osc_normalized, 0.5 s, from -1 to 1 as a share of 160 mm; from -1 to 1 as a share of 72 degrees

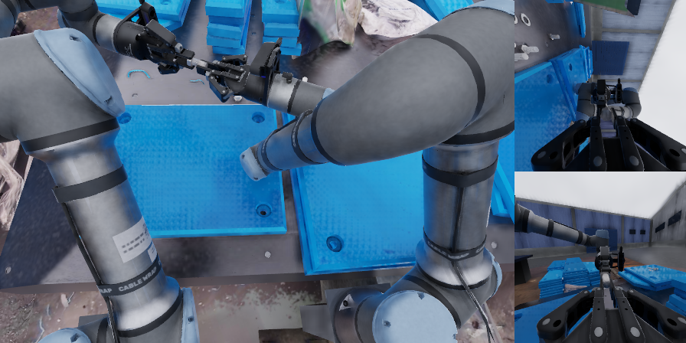R 564 50 237, 47 88 -4, 88 -47 -4, 15. L 583 82 244, -47 -88 2, 4 0 100, 25. Camera 61 6 753, 41 -9 -91, -10 -99 5

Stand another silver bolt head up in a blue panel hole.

[-0.069, -0.149, -0.004, -0.008, 0.002, 0.000, 0.37, 0.063, 0.158, -0.017, 0.042, -0.012, 0.007, 1.00]
